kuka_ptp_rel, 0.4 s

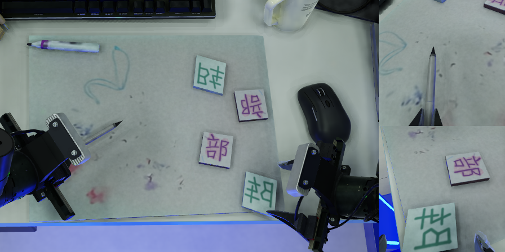R joints -14 80 29 -30 -53 -82, 223 -220 51, 24 75 -62, 95 -32 -1, 74. L joints -30 83 21 30 13 25, 282 93 51, 56 -61 -56, -80 -56 -19, 8. Camera -2 -1 874, 37 -9 -93, -1 -100 9

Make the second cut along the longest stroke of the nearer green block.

R: GRIP(73.7)
L: PTP_REL {A1 -9.08, A2 1.20, A3 7.40, A4 -8.73, A5 -5.72, A6 11.48}
L: GRIP(0.0)
